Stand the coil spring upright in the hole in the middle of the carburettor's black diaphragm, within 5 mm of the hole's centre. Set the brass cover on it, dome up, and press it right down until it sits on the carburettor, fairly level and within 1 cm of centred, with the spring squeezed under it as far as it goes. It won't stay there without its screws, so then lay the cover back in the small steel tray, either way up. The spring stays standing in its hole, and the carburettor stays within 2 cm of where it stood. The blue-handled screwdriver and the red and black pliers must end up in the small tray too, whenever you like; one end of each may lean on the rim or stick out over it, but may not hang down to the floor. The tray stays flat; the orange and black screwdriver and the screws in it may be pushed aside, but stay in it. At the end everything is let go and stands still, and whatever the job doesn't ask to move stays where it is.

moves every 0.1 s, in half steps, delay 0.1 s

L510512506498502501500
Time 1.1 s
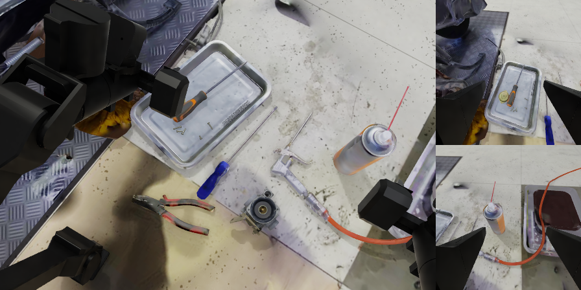C572 R577619268536565567587501452086 L475616324535564568589500454084

L541548521493510499500
L574598534484520500500
L601642533479528500500
L607672520476530502500
L603680500476530502500
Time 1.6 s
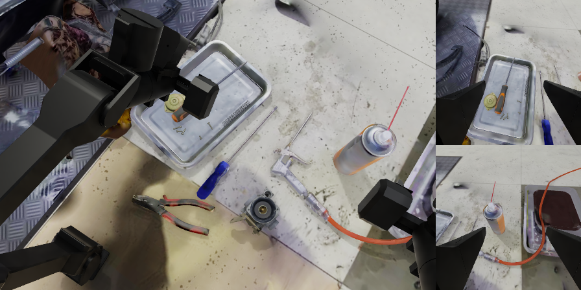C572 R577619268536565567587501452086 L493643330545573552580492441084

L582668482478528501500
L558638472481524499500
L533586477488514500500
L515534490496506500500
L503504498
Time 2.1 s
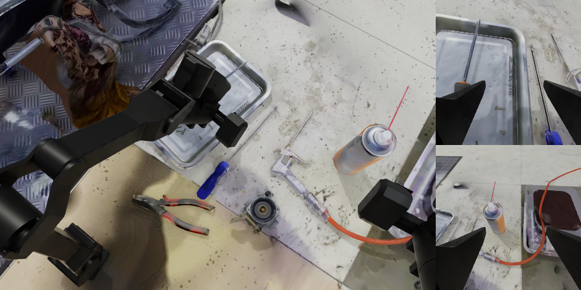C572 R577619268536565567587501452086 L506672325552579533569483430084

hold
hold
hold
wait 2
L500506500504502495460
L501512497509502491460
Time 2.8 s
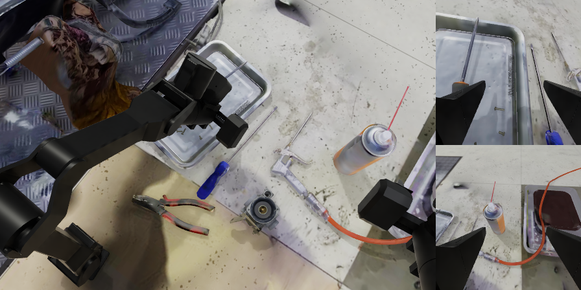C572 R577619268536565567587501452086 L506672325553578534569483430069

L500510496506502494460
L499502498502500499474
L500508500500500500495
L501520502
L500528500
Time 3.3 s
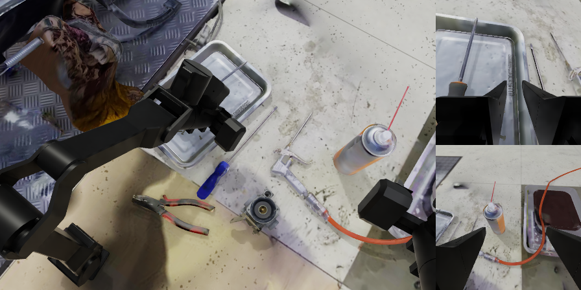C572 R577619268536565567587501452086 L506674325555575536568484429022

L500530500
L500530500
L500528500
L500516500
L500510500
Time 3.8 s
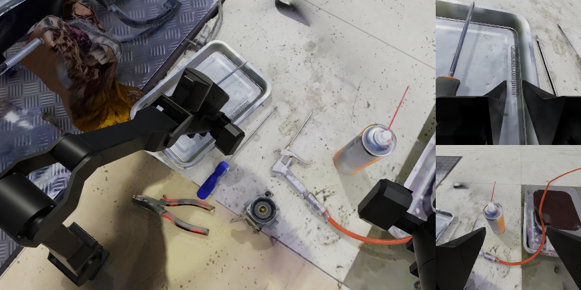C572 R577619268536565567587501452086 L506681325555575536568484429022

L500508500
L499508498500500500478
L499504498500500500478
L500502500500500500491
L500502500500500500492
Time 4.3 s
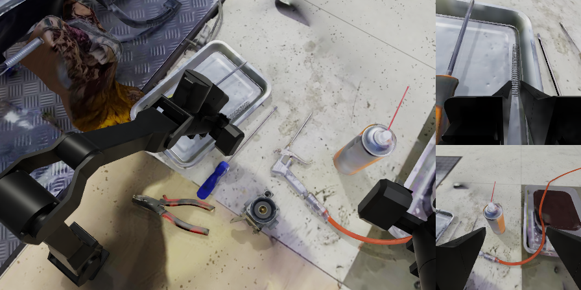C572 R577619268536565567587501452086 L506682325555575536568484429008

L500500500500500500492
L500502500500500500492
L500488500
L499476498
L500468500
L500468500
L500468500
